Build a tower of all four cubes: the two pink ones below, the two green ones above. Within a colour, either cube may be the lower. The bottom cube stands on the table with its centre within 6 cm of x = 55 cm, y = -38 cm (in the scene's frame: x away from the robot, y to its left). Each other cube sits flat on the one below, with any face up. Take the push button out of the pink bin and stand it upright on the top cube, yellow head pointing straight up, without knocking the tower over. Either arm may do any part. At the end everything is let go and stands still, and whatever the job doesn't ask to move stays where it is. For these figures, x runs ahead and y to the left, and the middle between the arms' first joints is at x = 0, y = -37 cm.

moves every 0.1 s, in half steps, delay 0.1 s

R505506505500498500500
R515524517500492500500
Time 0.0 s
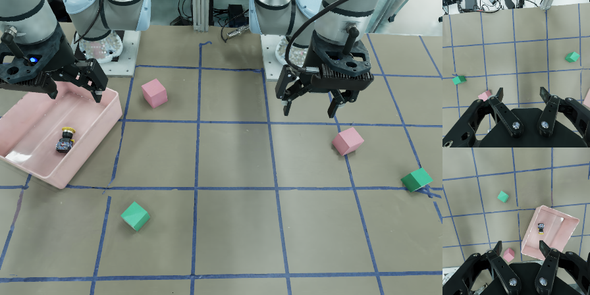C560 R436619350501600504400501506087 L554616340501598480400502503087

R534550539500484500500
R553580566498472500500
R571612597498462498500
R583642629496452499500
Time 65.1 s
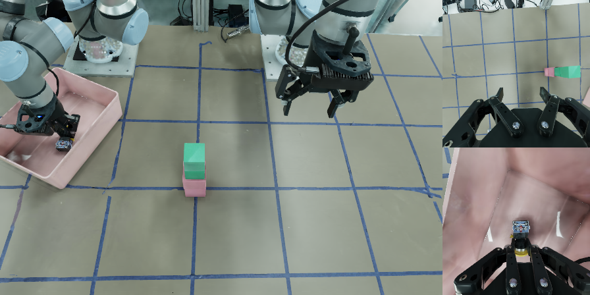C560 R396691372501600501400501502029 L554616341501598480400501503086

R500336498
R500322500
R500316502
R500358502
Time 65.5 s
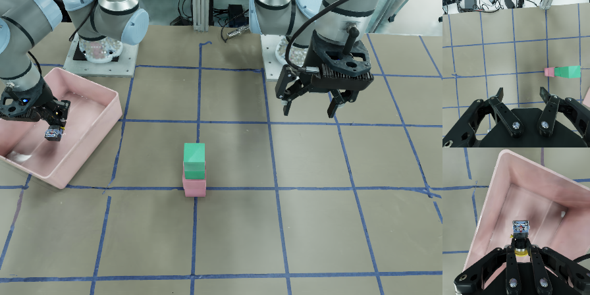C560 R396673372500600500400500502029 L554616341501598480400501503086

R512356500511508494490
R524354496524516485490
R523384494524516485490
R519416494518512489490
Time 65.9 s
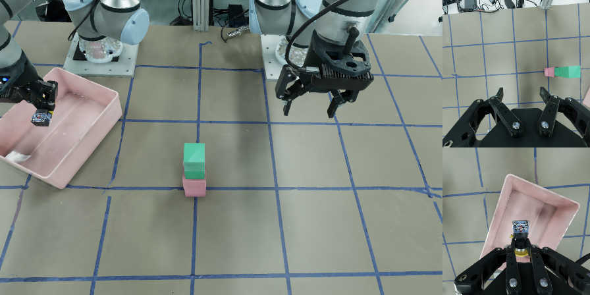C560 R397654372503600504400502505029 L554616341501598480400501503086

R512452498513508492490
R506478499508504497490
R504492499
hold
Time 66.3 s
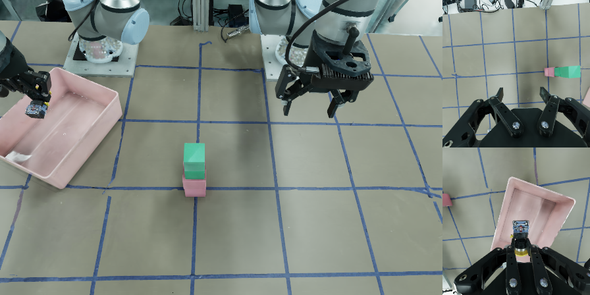C560 R398646372507599510401506509029 L554616341501598480400501503086

hold
hold
hold
hold
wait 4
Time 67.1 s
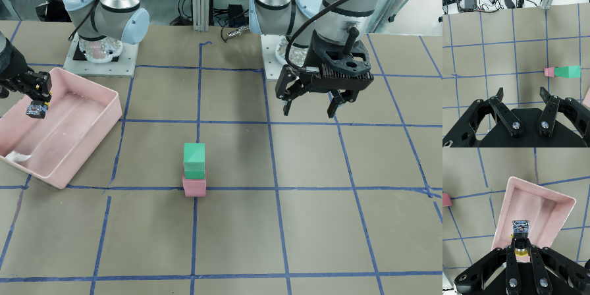C560 R399646371507599511401506509029 L554616341501598480400501503086

hold
R506498497500500498490
R521498492504500491490
R546496485509502482490
R577492478517504472490
R610486470525508461490
R639478462536512453490
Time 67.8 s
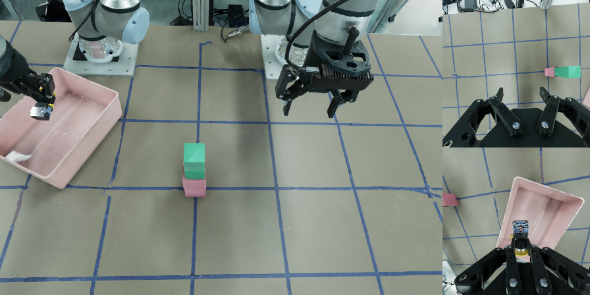C560 R403646370513598514401512510029 L554616341501598480400501503086

R667468457547516445490
R691456453556522441490
R708444448566526439490
R721432441574532440490
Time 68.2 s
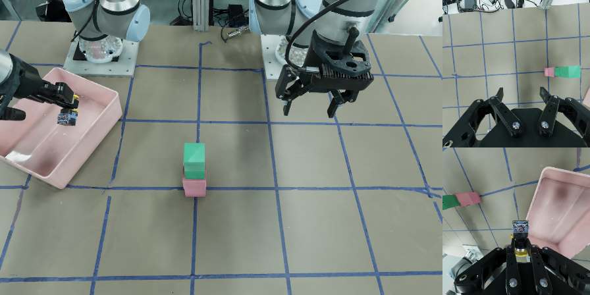C560 R422643365535589529407530520029 L554616341501598480400501503086

R728424436581536442490
R731420427588538447490
R728420422591540455490
R722424414595540462490
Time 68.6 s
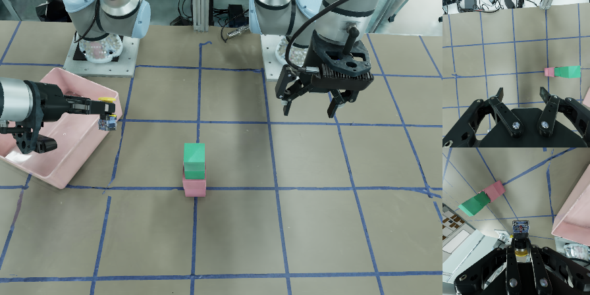C560 R449634357560564548420542544029 L554616341501598480400501503086

R713434410596540470490
R701446408593538477490
R685460409589536484490
R665474415580532491490
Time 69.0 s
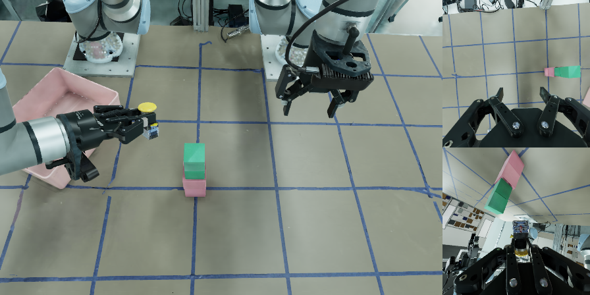C560 R475626347576533556435530570029 L554616341501598480400501503086

R641484425570528495490
R615494438557522500490
R583498454543516500490
R553500470527510501490
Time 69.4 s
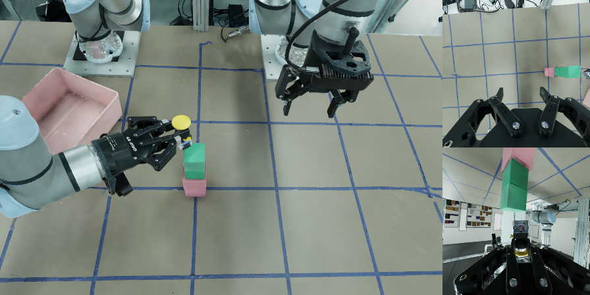C560 R493623338583514553445508583029 L554616341501598480400501503086

R531500482516506499490
R515500491508504501490
R508500497
hold
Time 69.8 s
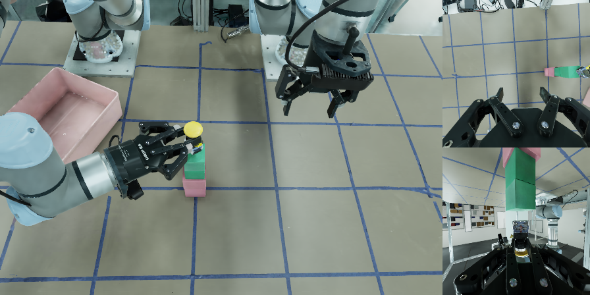C560 R498623335585510552448501585029 L554616341501598480400501503086

hold
hold
hold
hold
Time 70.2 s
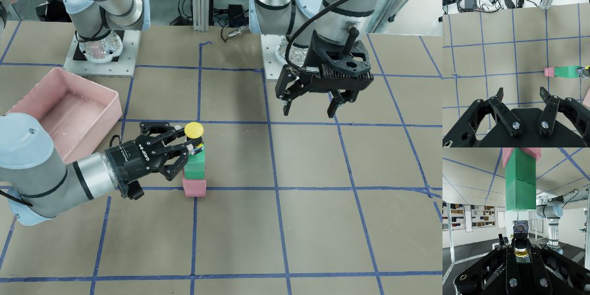C560 R498624335585510551448500586029 L554616341501598480400501503086

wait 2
R500510500
R500522500
R500534500
R500538500
R500536500
R500532498
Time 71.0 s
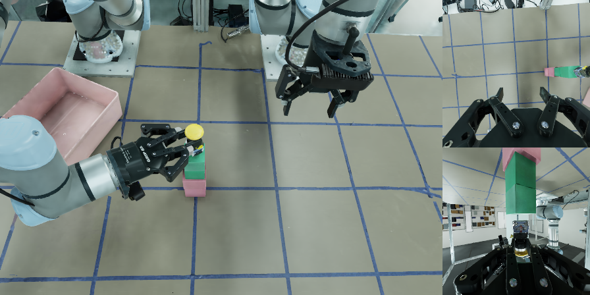C560 R498626335585510551449500586029 L554616341501598480400501503086

R500524498
R500518498
R500512498500498500516
R500508500500498500516
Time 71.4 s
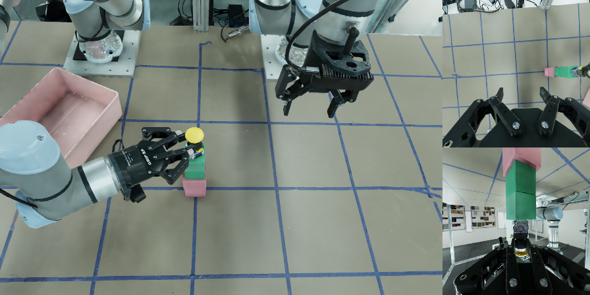C560 R498629335585510551449500586029 L554616341501598480400501503086

R500504500500498500516
R500500500500500500516
R489496494500500500540
R479494488500500500540
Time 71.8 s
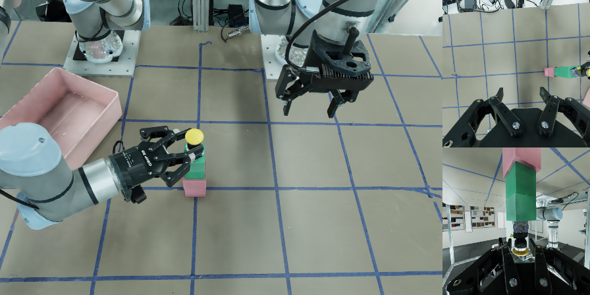C560 R498630335585510552448500585045 L554616341501598480400501503086

R470492483500500500540
R463490478500500500540
R470492481500500500528
R468490479500500500513
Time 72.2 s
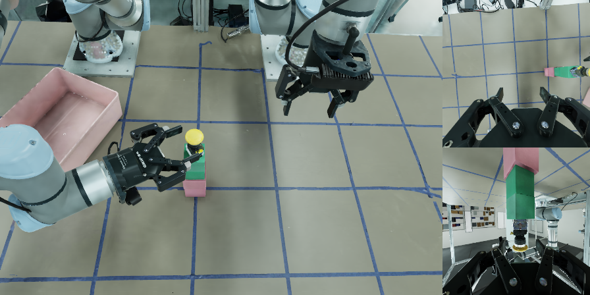C560 R495629333585510552448500586080 L554616341501598480400501503086

R468488479
R472488483
R470482481
R466474480
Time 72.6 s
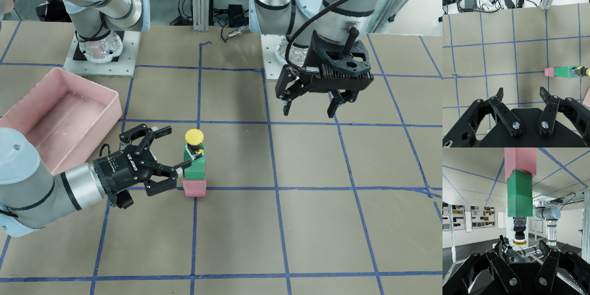C560 R492627331585510552448500586087 L554616341501598480400501503086

R463460478
R461448477
R463426476
R465408478
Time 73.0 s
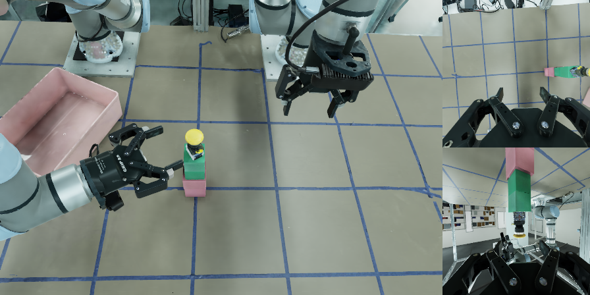C560 R488623329585510552448500586087 L554616341501598480400501503086

R473422485
R482444489
R489466494
R493484497
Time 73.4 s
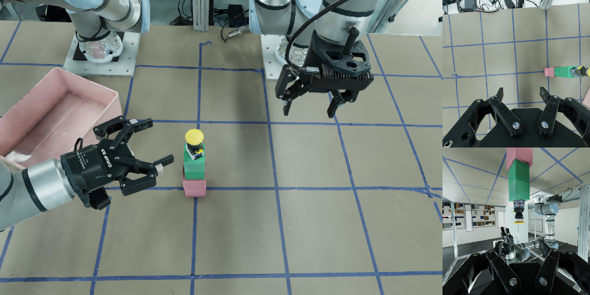C560 R485614326585510552448500586087 L554616341501598480400501503086

R496492499
R498496498
hold
hold
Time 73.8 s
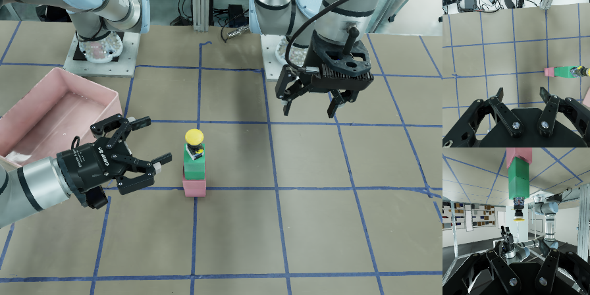C560 R484612326585510552448500586087 L554616341501598480400501503086

hold
hold
hold
hold
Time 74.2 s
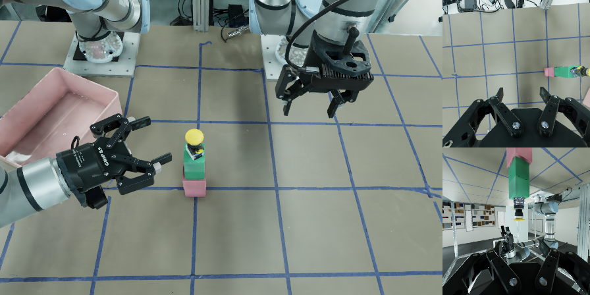C560 R484612326585510552448500586087 L554616341501598480400501503086

hold
hold
hold
hold
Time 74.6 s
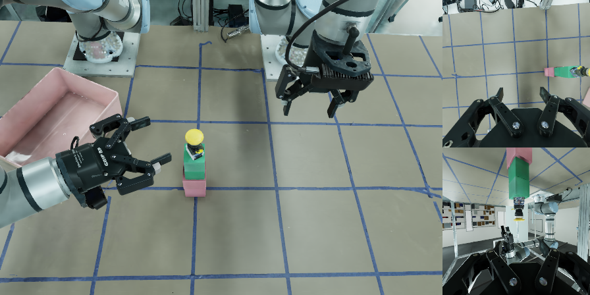C560 R484612326585510552448500585087 L554616341501598480400501503086

hold
hold
hold
hold
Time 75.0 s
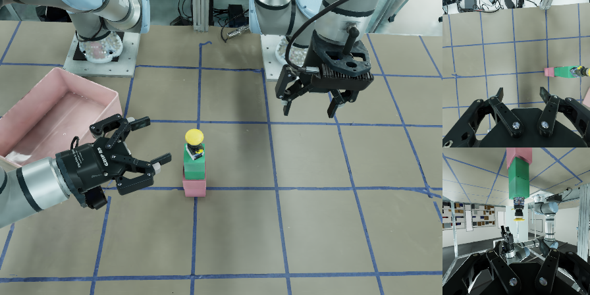C560 R484612326585510552448500585087 L554616341501598480400501503086

done
